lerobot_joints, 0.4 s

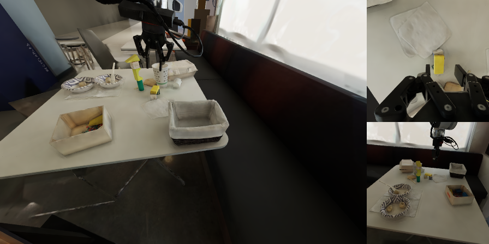R joints -23 36 -1 -91 7 123 -38, 631 -246 161, -2 13 -99, -16 98 13, 48. Camera 190 -488 329, 70 18 -69, 27 -96 3
{"j1.pos": -22.7, "j2.pos": 35.8, "j3.pos": -0.7, "j4.pos": -91.0, "j5.pos": 7.5, "j6.pos": 123.3, "j7.pos": -37.9, "grip.pos": 55}

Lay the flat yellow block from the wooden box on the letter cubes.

{"j1.pos": -22.2, "j2.pos": 36.0, "j3.pos": -1.1, "j4.pos": -91.0, "j5.pos": 7.0, "j6.pos": 123.5, "j7.pos": -37.7, "grip.pos": 55}
